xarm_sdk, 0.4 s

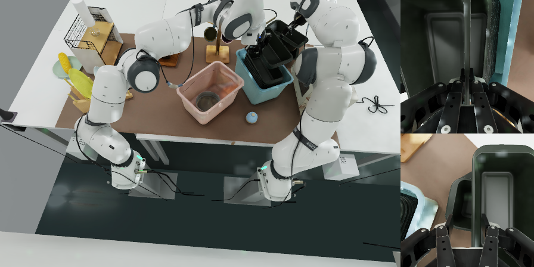R 737 -429 213, 24 25 -94, 71 -70 0, 47. L 510 -255 274, 20 -39 -90, -38 82 -44, 8. Camera -272 -10 951, 41 3 -91, 8 -100 1
right.set_servo_cartesian([736.9, -429.3, 213.0, -179.8, -20.1, 45.2])
right.set_gripper_position(459)
left.set_servo_cartesian([510.4, -255.4, 274.2, -154.0, 0.9, -154.8])
left.set_gripper_position(79)

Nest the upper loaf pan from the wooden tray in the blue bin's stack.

right.set_servo_cartesian([737.3, -429.4, 212.9, -179.9, -20.2, 45.2])
right.set_gripper_position(463)
left.set_servo_cartesian([506.4, -265.3, 225.3, -156.0, 0.7, -154.6])
left.set_gripper_position(0)
